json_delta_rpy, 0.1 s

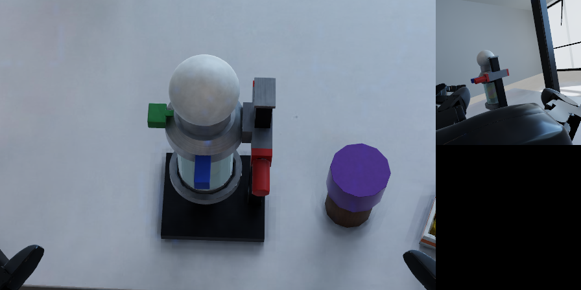R 309 -194 161, 62 75 23, 79 -58 -20, 95, tips -20 19 126, -23 128 124, -50 35 57. L 306 193 149, 65 -72 23, 75 58 -32, 95, tips 16 26 124, 16 137 133, 44 38 56. Camera 4 -1 863, 46 1 -89, 2 -100 0

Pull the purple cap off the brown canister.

{"right": {"position": {"x": 2.7, "y": 2.0, "z": -6.0}, "rotation": {"roll": -2.6, "pitch": 1.4, "yaw": -0.1}}}
